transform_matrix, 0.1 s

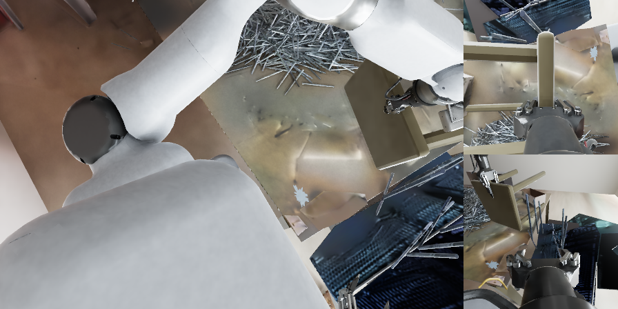R 301 -316 755, 78 24 -58, 29 -96 -1, 88. L 584 30 776, 7 6 -100, -98 20 -6, 30. Camera 96 -2 1627, 9 15 -98, 87 -50 0
right matrix: 0.555 0.293 0.779 0.301 0.165 -0.956 0.242 -0.316 0.815 -0.006 -0.579 0.755; gripper: 0.088
left matrix: -0.197 -0.978 0.070 0.584 -0.977 0.202 0.065 0.030 -0.077 -0.056 -0.995 0.776; gripper: 0.030

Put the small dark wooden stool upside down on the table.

left matrix: -0.193 -0.979 0.061 0.582 -0.979 0.197 0.060 0.029 -0.070 -0.048 -0.996 0.766; gripper: 0.000
